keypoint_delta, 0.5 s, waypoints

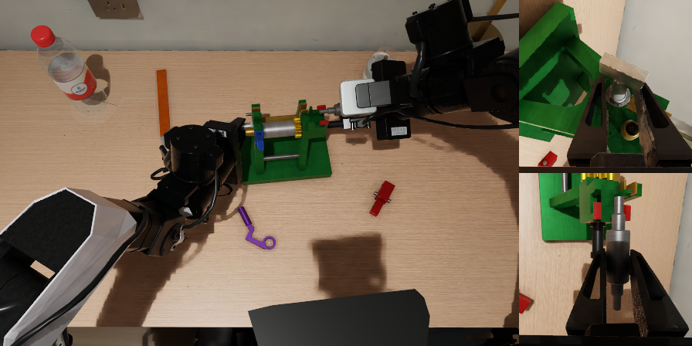R 140 515 310, -54 79 30, -9 -41 91, 18. L -32 591 316, 36 43 83, -5 -88 48, 22. Camera 683, 0 93 37, 100 0 0

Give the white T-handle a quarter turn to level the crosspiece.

R500500500499493516502507484 L500499500501520490498482510
